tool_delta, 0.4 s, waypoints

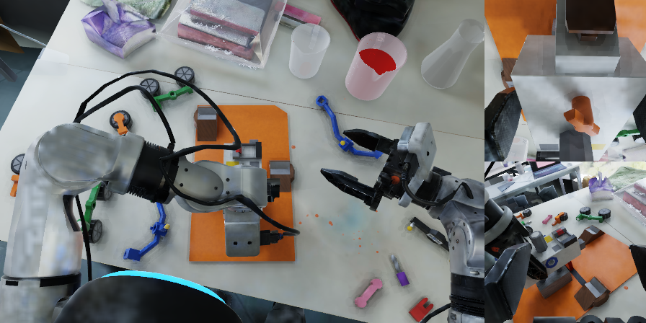R 141 478 207, -85 15 50, 52 22 82, 75. L 0 582 176, -1 97 25, -100 -1 0, 77. Camera 682, 0 93 37, 100 0 0

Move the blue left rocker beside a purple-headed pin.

R500500500500500500501 L499499498500500500503
